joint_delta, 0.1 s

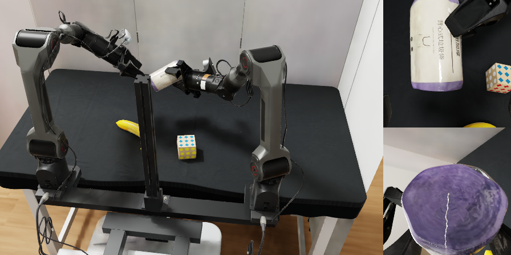R joints 26 108 -49 -45 -50 94, 366 11 187, 47 86 -21, 19 -32 -93, 54. L joints -2 100 -67 -59 67 91, 341 117 221, 9 -79 -60, -93 -29 24, 100. Camera -767 -181 979, 74 8 -67, 11 -99 0

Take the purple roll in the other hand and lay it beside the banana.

R500500500500500500460 L470536503455453532500
